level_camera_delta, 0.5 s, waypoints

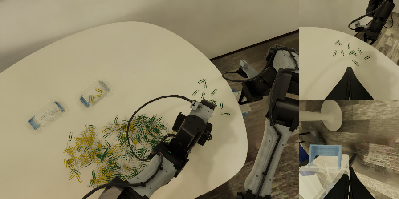R 323 1171 464, -43 88 -21, 83 47 29, 2. L 153 1020 363, 42 52 75, 87 0 -49, 0. Camera 1100, 0 93 37, 100 0 0

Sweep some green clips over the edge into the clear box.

R490499497498503503498 L500500500
